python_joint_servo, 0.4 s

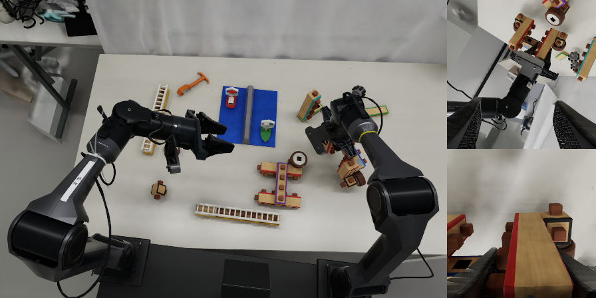R joints 12 112 -80 -15 60 -100, 389 -267 114, 11 -21 -97, 88 47 0, 43. L joints -11 82 -59 -70 66 -110, 265 56 305, 12 -90 -42, 84 32 -45, 62. Camera -38 35 950, 39 3 -92, 11 -99 2
right.servo_j([0.214, 1.949, -1.392, -0.253, 1.051, -1.740])
right.gripper.move(0.043)
left.servo_j([-0.189, 1.436, -1.025, -1.222, 1.156, -1.914])
left.gripper.move(0.062)

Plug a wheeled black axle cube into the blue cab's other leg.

right.servo_j([0.201, 1.994, -1.392, -0.269, 1.003, -1.751])
right.gripper.move(0.000)
left.gripper.move(0.063)
